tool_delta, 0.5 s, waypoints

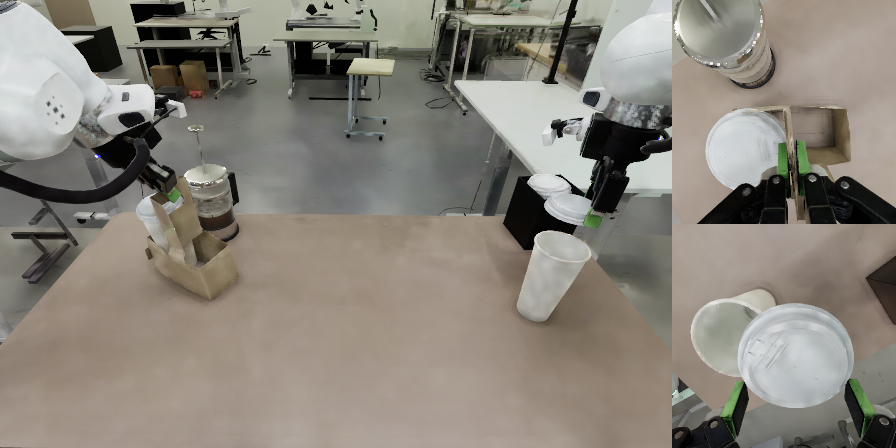R 448 363 542, 0 100 0, 48 0 88, 81. L -307 363 596, 22 91 36, 85 0 -52, 9. Camera 569, 0 58 81, 100 -1 0

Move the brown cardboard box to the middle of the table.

R502448517500500499489 L500500500500501500493
